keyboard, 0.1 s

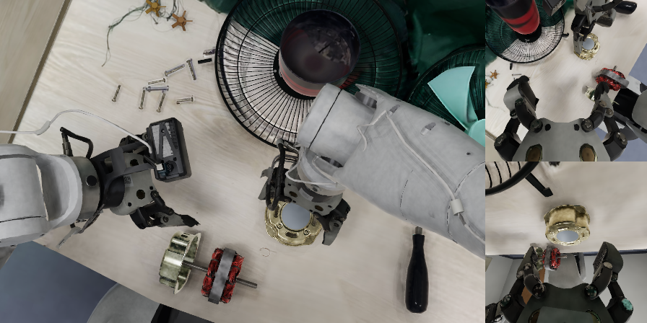R 80 872 60, -16 94 -30, 88 0 -47, 111. L -78 786 104, 72 67 18, 24 0 -97, 112. Camera 926, 0 99 16, 100 0 0

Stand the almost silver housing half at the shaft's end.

R> f4 s1
